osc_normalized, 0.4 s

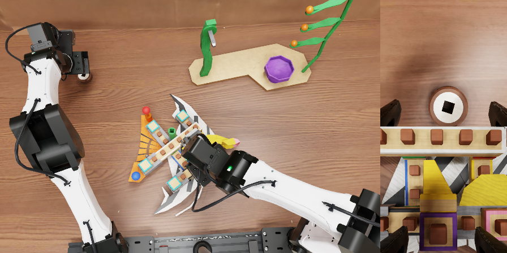R 227 5 99, 36 21 -91, 58 -81 4, 57. L 582 397 83, 53 1 -85, 0 -100 -1, 76. Camera 44 46 888, 34 -2 -94, -6 -100 0

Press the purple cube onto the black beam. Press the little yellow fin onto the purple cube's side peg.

[0.002, 0.003, 0.077, -0.182, 0.226, 0.010, 1.00, 0.000, 0.000, 0.000, 0.000, 0.000, 0.000, -0.62]
